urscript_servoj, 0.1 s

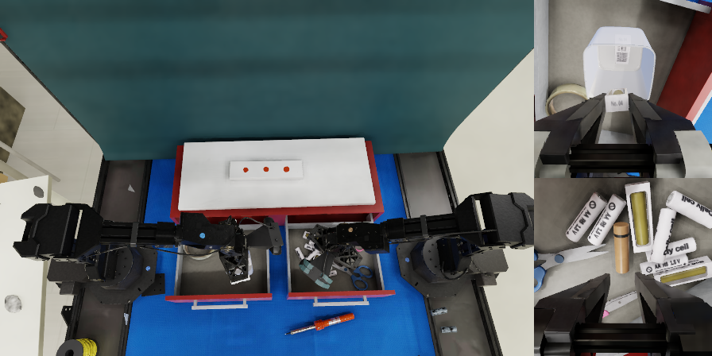R joints -5 3 35 2 52 -56, 26 -155 53, -1 1 -100, 64 77 0, 22. L joints 1 2 16 -1 72 -12, 4 113 147, 0 0 -100, -97 -24 0, 18. Camera -158 30 1012, 41 0 -91, -2 -100 0
servoj([-0.0898, 0.0512, 0.6047, 0.0277, 0.9023, -0.9819]) # right
rq_move(164) # right
servoj([0.0199, 0.0330, 0.2804, -0.0105, 1.2564, -0.2096]) # left
rq_move(182) # left

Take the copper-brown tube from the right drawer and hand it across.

servoj([-0.0844, 0.0640, 0.6178, 0.0243, 0.8720, -0.9726]) # right
rq_move(167) # right
servoj([0.0144, 0.0462, 0.2922, -0.0109, 1.2333, -0.1989]) # left
rq_move(240) # left
